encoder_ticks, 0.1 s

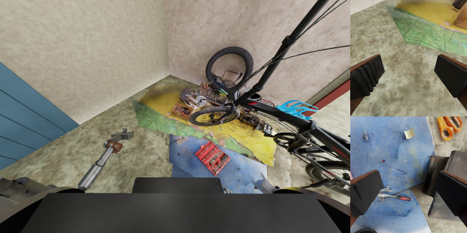R joints -141 97 140 -122 32 74 19, 207 -574 157, 9 -12 -99, -80 -60 0, 72. L joints -80 -91 92 -99 14 43 -21, 651 454 222, 73 0 -68, 1 -100 1, 72. Torso joints 68. Base. Camera 154 0 1008, 66 2 -75, 0 -100 -2
445,3156,3645,665,2414,2890,2262,72,1141,1013,3090,921,2205,2541,1812,72,68,0,0,2048

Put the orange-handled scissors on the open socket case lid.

445,3156,3645,662,2414,2893,2262,72,1141,1013,3090,918,2204,2544,1812,72,64,0,0,2048
